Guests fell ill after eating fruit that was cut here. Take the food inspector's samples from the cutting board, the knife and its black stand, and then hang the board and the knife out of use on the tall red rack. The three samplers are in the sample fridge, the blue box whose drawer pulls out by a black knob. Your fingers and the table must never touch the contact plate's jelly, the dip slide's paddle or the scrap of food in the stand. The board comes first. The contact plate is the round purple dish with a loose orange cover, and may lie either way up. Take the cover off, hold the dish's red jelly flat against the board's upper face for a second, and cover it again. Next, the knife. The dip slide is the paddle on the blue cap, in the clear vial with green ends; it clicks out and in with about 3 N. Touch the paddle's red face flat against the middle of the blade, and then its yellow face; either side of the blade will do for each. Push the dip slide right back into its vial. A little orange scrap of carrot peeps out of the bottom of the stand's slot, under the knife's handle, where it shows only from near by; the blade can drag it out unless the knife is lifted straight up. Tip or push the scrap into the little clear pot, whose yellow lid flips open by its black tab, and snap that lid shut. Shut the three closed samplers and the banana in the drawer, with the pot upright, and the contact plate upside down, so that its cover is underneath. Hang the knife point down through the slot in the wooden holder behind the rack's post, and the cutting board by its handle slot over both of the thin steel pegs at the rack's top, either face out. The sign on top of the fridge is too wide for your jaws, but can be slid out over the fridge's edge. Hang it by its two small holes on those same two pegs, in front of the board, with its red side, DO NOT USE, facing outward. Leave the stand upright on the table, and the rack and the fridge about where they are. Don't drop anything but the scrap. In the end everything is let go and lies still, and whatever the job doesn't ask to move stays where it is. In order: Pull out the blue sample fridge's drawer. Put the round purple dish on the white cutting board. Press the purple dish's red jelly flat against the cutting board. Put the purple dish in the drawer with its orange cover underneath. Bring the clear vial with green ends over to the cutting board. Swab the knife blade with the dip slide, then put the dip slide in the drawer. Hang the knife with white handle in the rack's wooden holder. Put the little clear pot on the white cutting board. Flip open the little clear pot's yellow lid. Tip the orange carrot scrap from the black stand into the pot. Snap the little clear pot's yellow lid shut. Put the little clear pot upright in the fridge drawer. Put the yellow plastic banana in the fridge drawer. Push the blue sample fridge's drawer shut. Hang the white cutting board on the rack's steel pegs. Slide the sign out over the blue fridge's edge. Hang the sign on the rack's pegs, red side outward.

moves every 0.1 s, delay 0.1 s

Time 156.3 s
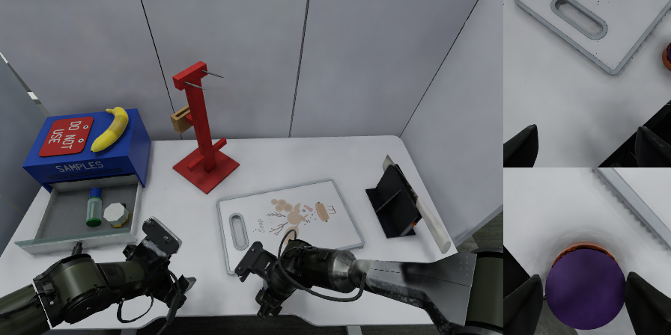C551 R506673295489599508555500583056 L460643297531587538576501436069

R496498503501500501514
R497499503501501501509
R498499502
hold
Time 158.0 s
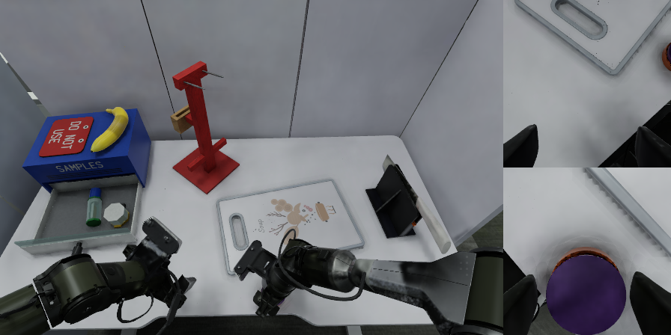C551 R506673295487599508555500583059 L460643297531587538576501436069

R503500499500500500488
R502500499500500500488
R502500499500500500494
R502500499500500499494
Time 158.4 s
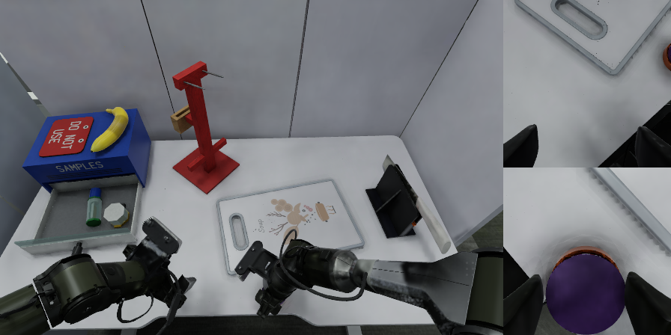C551 R506673295487599508555501583055 L460643297531587538576501436069

R501500500500500499494
R500500500500500500504
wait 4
R500497500
R500495501
R499495502
R496496503
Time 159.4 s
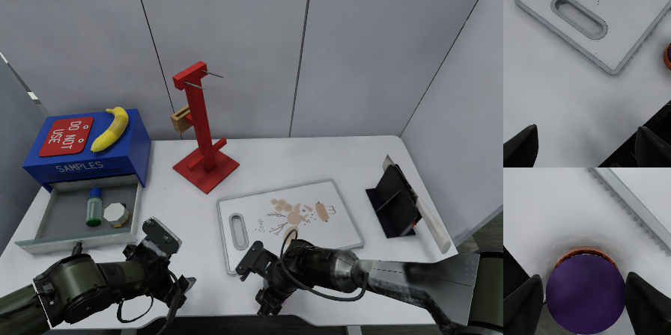C551 R506672295487599508555501583055 L460643297531587538576501436069

R494496504
R493497505
R495498504
R496500503
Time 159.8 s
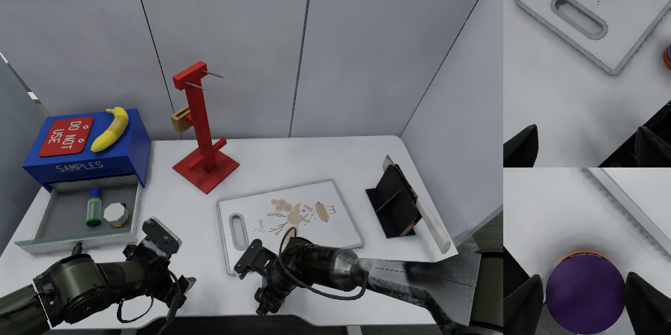C551 R505671296487599508556501583055 L460643297531587538576501436069

R498500502
R498501501
R498500501
R498500501
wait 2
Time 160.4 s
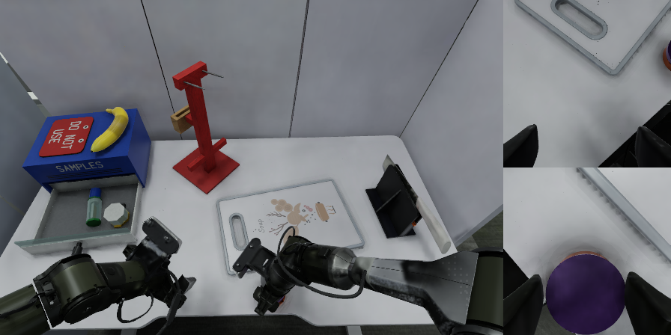C551 R505671296487599508556501583055 L460643297531587538576501436069

hold
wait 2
R499502501505500506500
R499503501508500512500
R499503501511500516500
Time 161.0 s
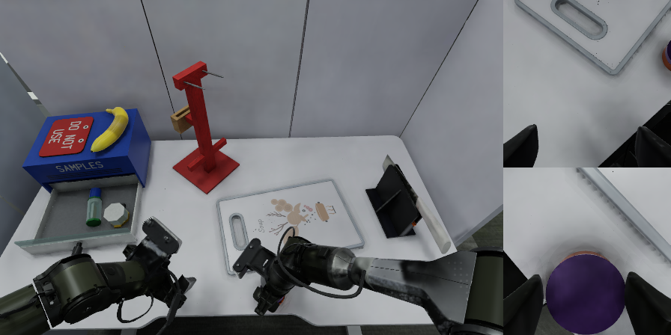C551 R505672296485598509556501583055 L460643297531587538576501436069

R498502501512500516500
R499501501508500511500
R499500501505500506500
R499499500502500503500
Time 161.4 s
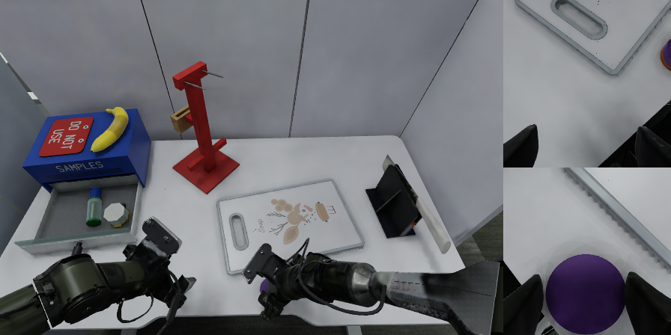C551 R505673296472594519556500583055 L460643297531587538576501436069

hold
hold
hold
hold
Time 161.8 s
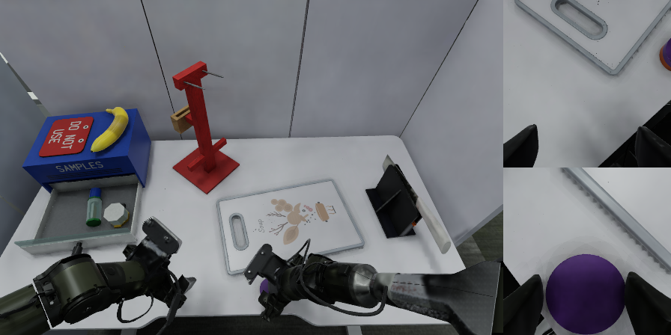C551 R505673296471593520556500583055 L460643297531587538576501436069

hold
hold
hold
hold
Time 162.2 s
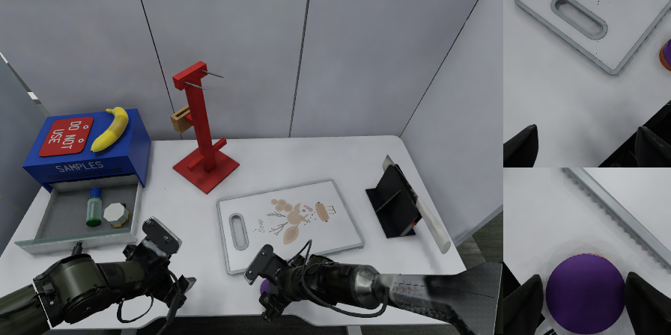C551 R505673296470593520556500583055 L460643297531587538576501436069

R500499500501499500515
R500500500501499500515
R500500500500500500510
hold
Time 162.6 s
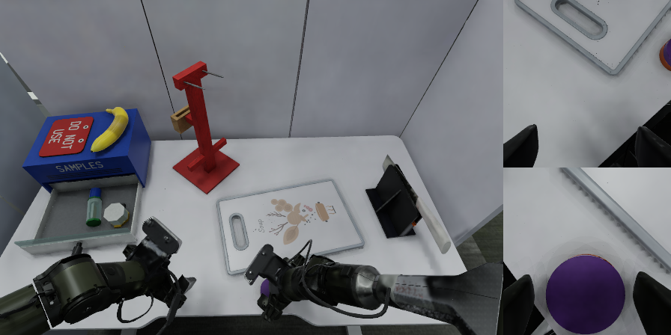C551 R505673296470593521556499583069 L460643297531587538576501436069

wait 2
R506487498
R511473496
R516463494
R525467498499501500500 L509504500497503503500
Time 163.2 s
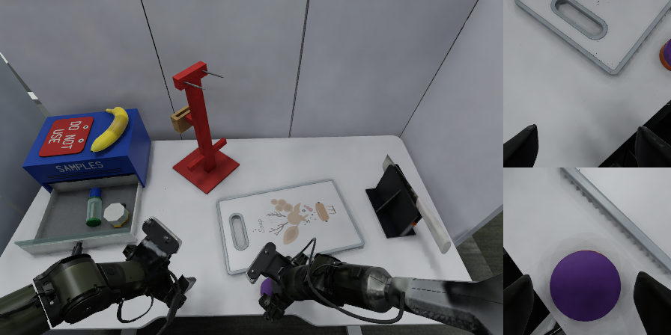C551 R507666295469593521556500583069 L460643297531587538576501436069

R533473505 L518507500494507506500
R538478508499503501500 L525509500492509508500
R541482507499504501500 L528511498492510510500
R542484507500505503500 L530513497491510510500
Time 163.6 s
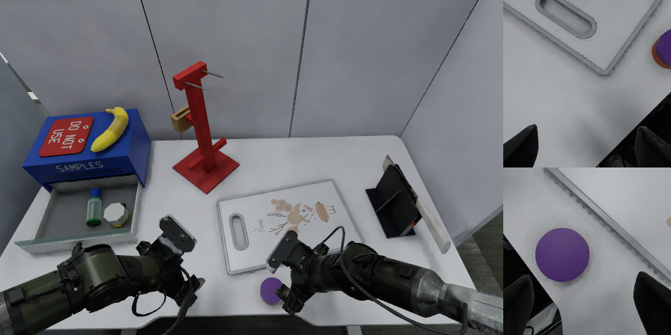C551 R516657298467592523558500581069 L465645297528591531572502431069

R542484508500505504500 L531513497491510510500
R528490504500503502500 L520509498494507507500
R527490503500504503500 L523510497494507507500
R531488505502506504500 L529512497494508508500
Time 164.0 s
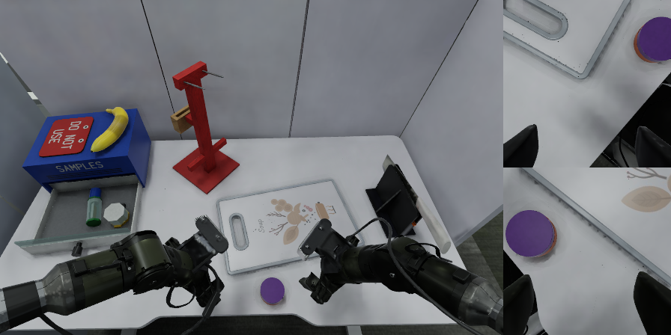C551 R527652301465590527563501578069 L474649296522595522564503424069

R538485507503508505500 L537515497492510509500
R538483507504509505500 L539516497492510509500
R538483507505510505500 L539517496493510508500
R535485506506510505500 L537516496494509508500
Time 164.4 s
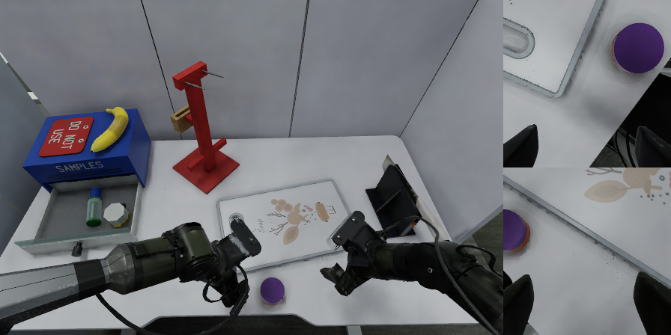C551 R541646304464585537572501569069 L487654296514598513555503416069

R524490503504506504500 L526512496495507506500
R511495500501502502500 L522510497496505504500
R502498498 L519508497497505503500
R499500497 L518508497497504503500
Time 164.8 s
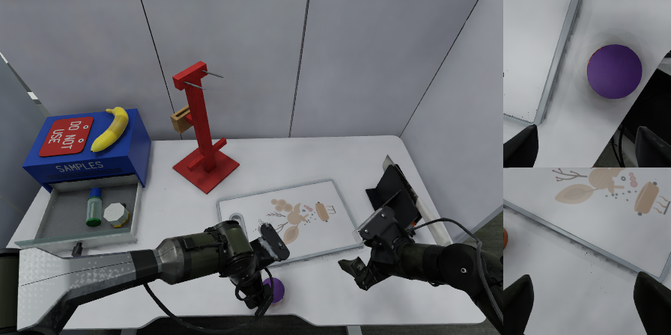C551 R547643306464583543576500565069 L495658296511599509550502413069

R499500498 L515507497497504503500
L512506497497503503500
L510505497497503503500
L509505497498502502500
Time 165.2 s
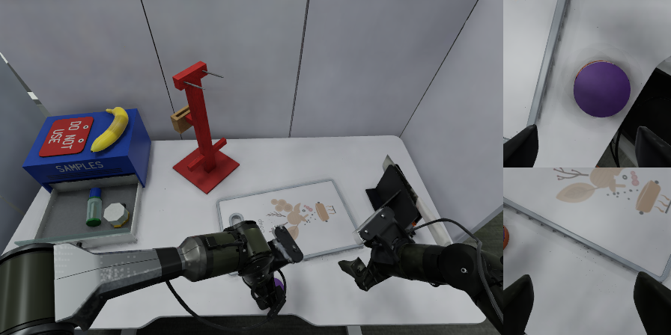C551 R547643305464583542576500565069 L501660295509599507546502411069

L508504497498502502500
L508504497498502502500
L508504498498502502500
L505503498498502502500
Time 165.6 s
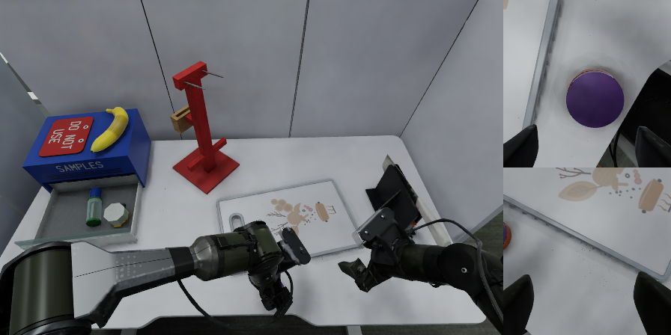C551 R547644305463583541576501565069 L504661295508600506544502410069

L502502497
L500501497
L500501497
L500501498
